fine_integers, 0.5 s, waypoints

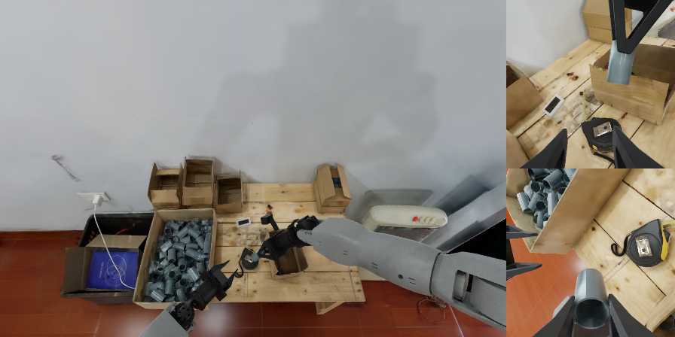R 446 22 216, -9 66 -74, 58 -57 -58, 26. L 399 129 200, 73 -61 -31, -68 -70 -22, 37. Base. Camera 159 60 1084, 60 -1 -80, 0 -100 1
44559,2194,21564,-22851,-7840,-1823,2610,39896,12915,19971,20928,-10513,16508,3688,0,0,0

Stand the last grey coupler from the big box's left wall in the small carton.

46629,-3371,21062,-27091,-5231,-1841,1576,43135,20016,19161,23960,-5308,11483,3657,-1,2,2
